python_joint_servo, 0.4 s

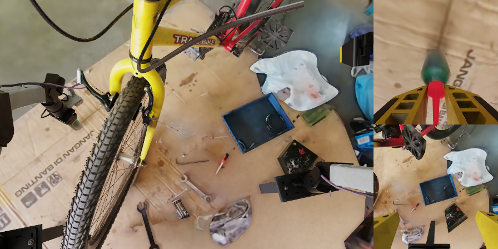R joints -13 77 99 -84 -6 -12, 275 -503 657, 48 0 -88, 1 -100 0, 94. L joints -12 170 115 -36 -1 27, 449 364 101, -3 2 -100, -63 -77 0, 19. Camera 38 1 1061, 30 -14 -94, -19 -98 9
right.servo_j([-0.221, 1.343, 1.721, -1.460, -0.113, -0.204])
right.gripper.move(0.094)
left.servo_j([-0.212, 2.973, 1.998, -0.631, -0.013, 0.472])
left.gripper.move(0.019)

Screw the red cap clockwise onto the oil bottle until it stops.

left.servo_j([-0.217, 2.992, 1.974, -0.603, -0.009, 1.016])
left.gripper.move(0.007)
